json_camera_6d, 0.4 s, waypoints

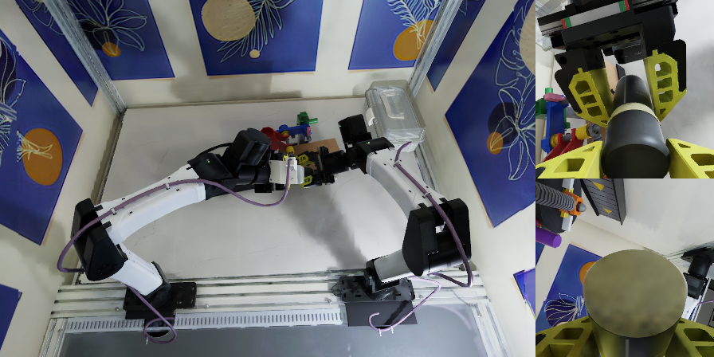R 81 -15 857, -86 24 44, 18 97 -17, 35. L 49 -16 815, 68 -1 74, 3 100 -2, 36. Camera 941, -3 -53 -85
{"right": {"position": [0.081, -0.015, 0.857], "rotation": [0.471, 0.070, 0.879, 0.178, 0.969, -0.172], "gripper": 0.035}, "left": {"position": [0.049, -0.016, 0.815], "rotation": [0.735, -0.039, -0.677, 0.034, 0.999, -0.021], "gripper": 0.036}}

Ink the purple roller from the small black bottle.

{"right": {"position": [0.082, -0.014, 0.857], "rotation": [0.458, 0.062, 0.887, 0.177, 0.971, -0.160], "gripper": 0.023}, "left": {"position": [0.047, -0.016, 0.813], "rotation": [0.418, -0.822, -0.388, 0.604, 0.570, -0.556], "gripper": 0.026}}
